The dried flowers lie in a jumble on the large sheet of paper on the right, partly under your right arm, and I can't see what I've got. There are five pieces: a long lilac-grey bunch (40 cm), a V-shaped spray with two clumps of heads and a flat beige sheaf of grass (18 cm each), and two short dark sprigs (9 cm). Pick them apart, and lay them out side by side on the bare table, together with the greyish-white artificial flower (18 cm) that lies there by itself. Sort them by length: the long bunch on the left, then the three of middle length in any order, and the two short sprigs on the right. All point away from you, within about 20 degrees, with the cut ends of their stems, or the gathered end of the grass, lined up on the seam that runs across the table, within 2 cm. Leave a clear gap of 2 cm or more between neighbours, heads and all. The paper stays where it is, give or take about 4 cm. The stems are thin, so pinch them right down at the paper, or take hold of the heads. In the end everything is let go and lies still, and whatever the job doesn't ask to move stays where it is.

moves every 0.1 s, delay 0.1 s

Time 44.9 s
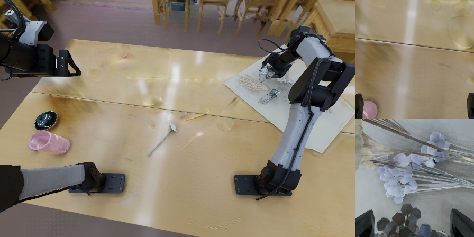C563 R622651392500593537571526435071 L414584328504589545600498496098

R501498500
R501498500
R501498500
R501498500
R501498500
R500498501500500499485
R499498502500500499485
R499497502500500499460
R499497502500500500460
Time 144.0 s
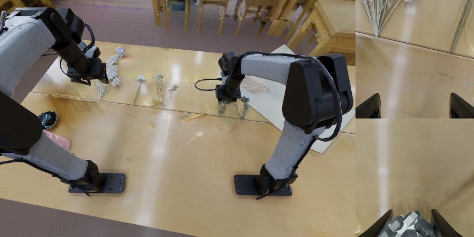C563 R554654345501600505600499494048 L422616345499599516600500507066

hold
hold
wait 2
R500482501
R500464501
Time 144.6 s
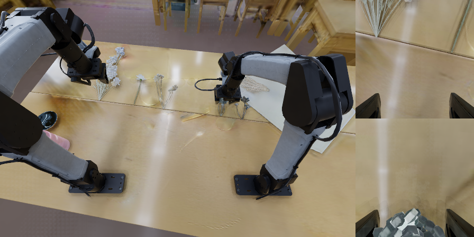C563 R554654345501600505600499494061 L422616345499599516600500507066

R501447502
R503438502
R516445502501493500507
R528456504500487500507
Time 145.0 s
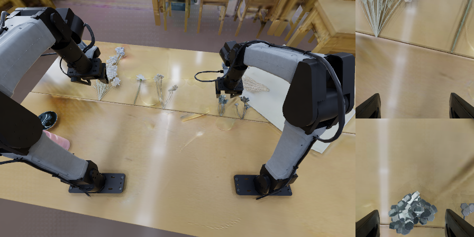C563 R554641349501600506600500495064 L422616345499599516600500507066

R539471507499481500512
R546482512499478499509
R535489510500480500505
R531496511499478500509
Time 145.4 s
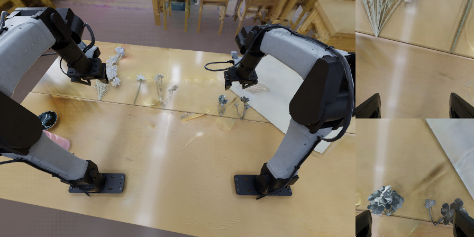C563 R565633352500600507600500507076 L422616345499599516600500507066

R532500512498476500508
R526499512499479500505
R532498514499479500509
R534498513499478501509
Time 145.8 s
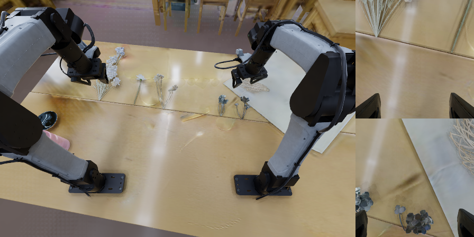C563 R575634357499600506596499527088 L422616345499599516600500507066

R528498512500480501505
R532503511499480501506
R533506512498478501506
R529506513499480501500
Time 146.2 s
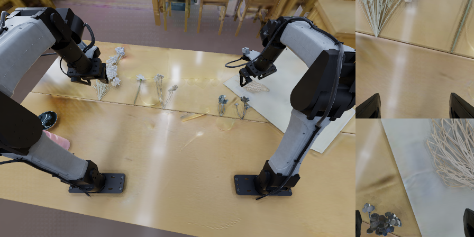C563 R585634362498600506590499544098 L422616345499599516600500507066

R531510512499479501500
R529511508499479501500
R526509510499480502500
R523509509499482502500
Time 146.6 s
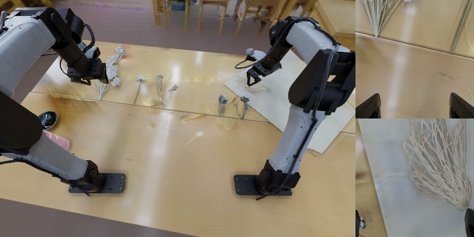C563 R595638367497600505581499559098 L422616345499599516600500507066

R519509506499485502500
R514508503499487502500
R511506501499489502500
R510504502499491502500
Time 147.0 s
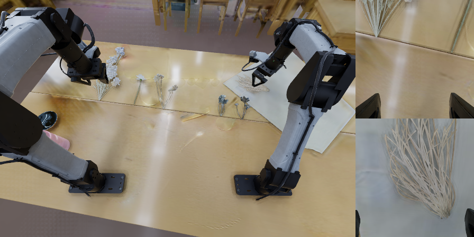C563 R600641369497600504573500568098 L422616345499599516600500507066

R509503501499493502500
R509504501499494502500
R509504499499495502500
R509504500499495502500
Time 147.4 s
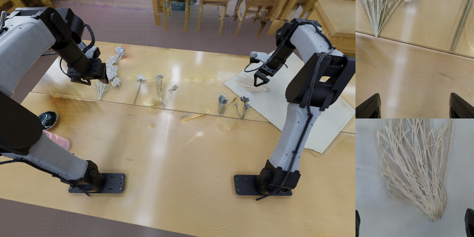C563 R602642371496600504569499572098 L422616345499599516600500507066

R507503499499496502500
R505502499499497502500
R503501497499498502500
R502500497
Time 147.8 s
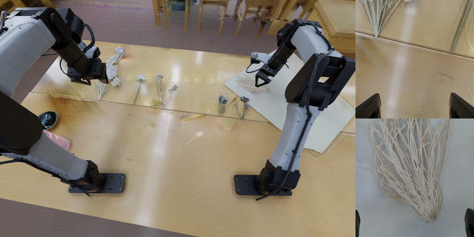C563 R604643371496600504567499574098 L422616345499599516600500507066

R502500497
R503500497
R502500497
R502500498
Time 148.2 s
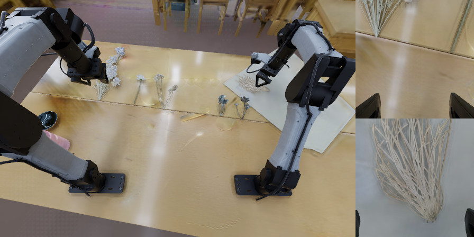C563 R604643371495600504567500575098 L422616345499599516600500507066

hold
hold
hold
hold
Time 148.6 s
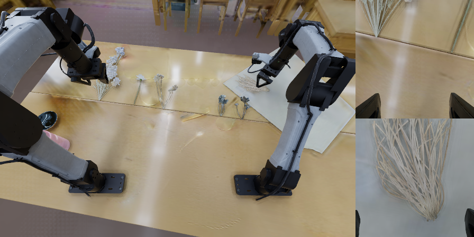C563 R605644370494600503566501575098 L422616345499599516600500507066

R499510503
R498518504
R498524505
R497521503
R498520503
R498517503
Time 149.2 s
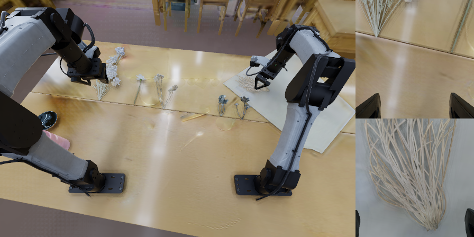C563 R605649371494600503566502575098 L422616345499599516600500507066

R498516502
R498516501
R498513501
R498513501
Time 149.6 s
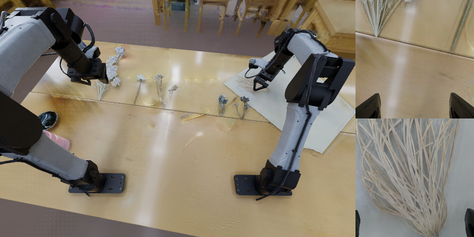C563 R605652371494600503566501575098 L422616345499599516600500507066

R498514500
R498515499
R498513499
R498509500
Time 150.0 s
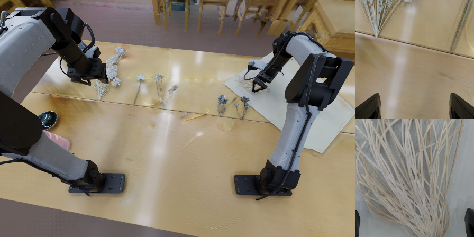C563 R605654372494600503566501575098 L422616345499599516600500507066

R498507500
R498506499
R497506498
R497506498
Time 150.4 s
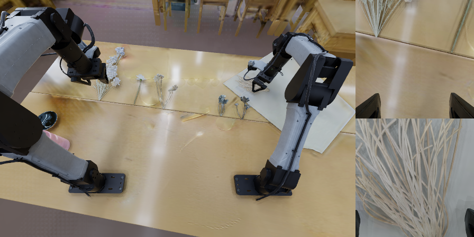C563 R605655372495600504566500575098 L422616345499599516600500507066

R498505498
R498502500
hold
hold
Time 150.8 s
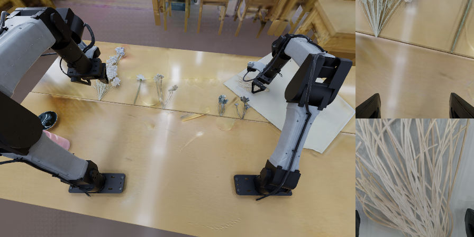C563 R605656371494600503567501575098 L422616345499599516600500507066

hold
hold
hold
hold
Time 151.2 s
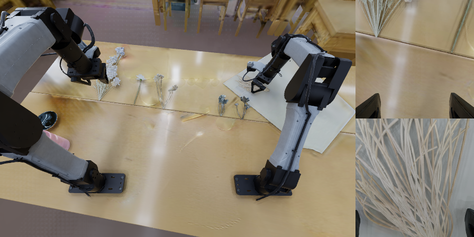C563 R605656372494600504567501574098 L422616345499599516600500507066

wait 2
R499501499
R497503499
R497505499
R498505501
R500505503
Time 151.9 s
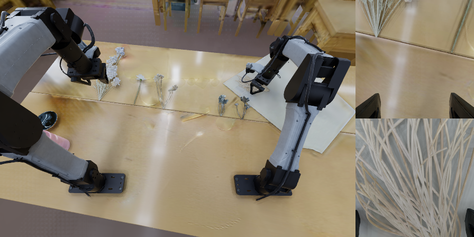C563 R604658371494600502567502574098 L422616345499599516600500507066

R500507502
R500507501
R500507501
R500507501
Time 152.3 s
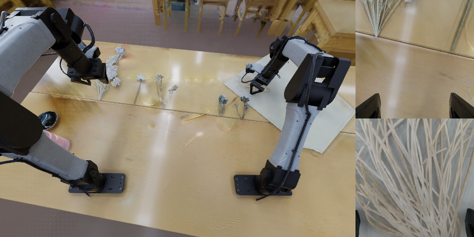C563 R604658371494600503567502574098 L422616345499599516600500507066

R500507502
R500507501
R500507501
R500507501
R500507501
R500507501
R500507501
R500507501
R500507501
R500507501
R500507501500500500495
R500507501500500500495
R499507501500499500495
R499506500500499501495
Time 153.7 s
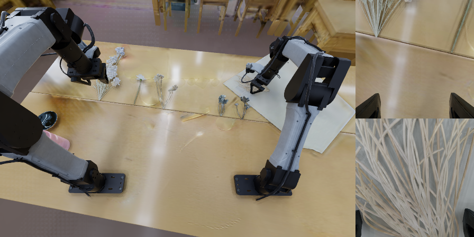C563 R604658371495600503567501574093 L422616345499599516600500507066

R498506499499499501495
R498506499499499501495
R498506498499500501495
R498506498499500501495
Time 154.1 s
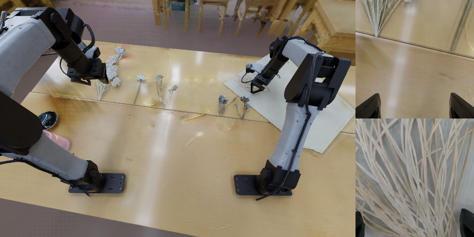C563 R604658372496600504567500574088 L422616345499599516600500507066

R498506498499499501495
R497506498499499501495
R498506498498499501508
R498506498
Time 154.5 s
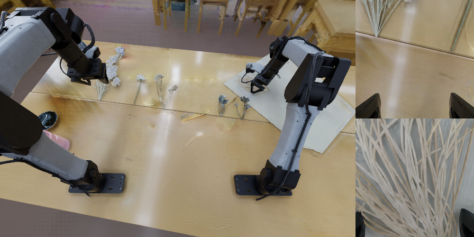C563 R604658372496600504567500574087 L422616345499599516600500507066

R498506498
R498506499
R498506499
R498506499
R498506499
R498506499
R498506499
R498506499
R498506499
R498506499
R498506499
R499501499
R500495500
R500489500
R500482500
R500483499
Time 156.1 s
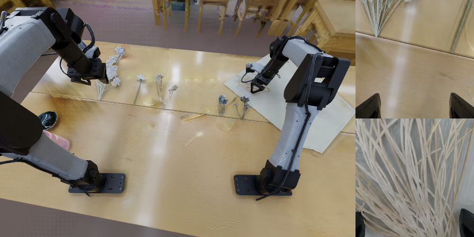C563 R604658372495600503567501574087 L422616345499599516600500507066

R500484500
R500488500
R500488501
R500489502
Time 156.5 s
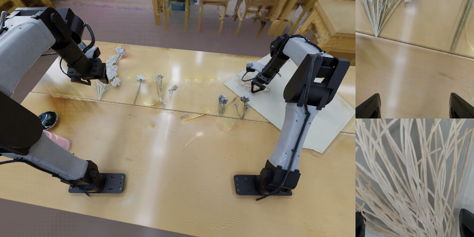C563 R604656371495600502567502574087 L422616345499599516600500507066

R500489502
R500490502
R500493501
R500495500
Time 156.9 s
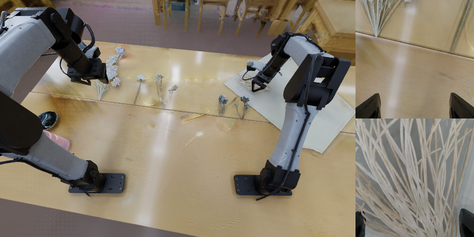C563 R604655371495600502567502574087 L422616345499599516600500507066

R500496500
R501497501
R501497501
R501497502
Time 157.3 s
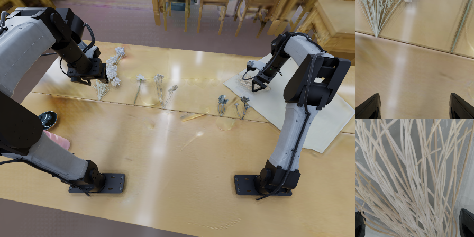C563 R604654371495600502567502575087 L422616345499599516600500507066

R501497501
R501498501
R501498501
R501498501
R501498501
R501498501
R501498501
R501498501
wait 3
R485499502501507500500
R470498503501513500500
R463498503501516500500
R455497504501518499500
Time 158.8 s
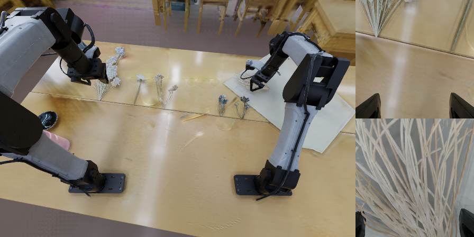C563 R598654372495600503572502570087 L422616345499599516600500507066

R456497505501521499500
R464498503501521499500
R464499502501523498500
R464499501500524498500
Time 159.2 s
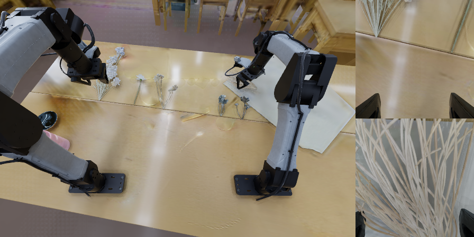C563 R584654374495600504582502558087 L422616345499599516600500507066

R466498502501523497500
R463498502501523497500
R462498502501524497500
R467498502501523497500
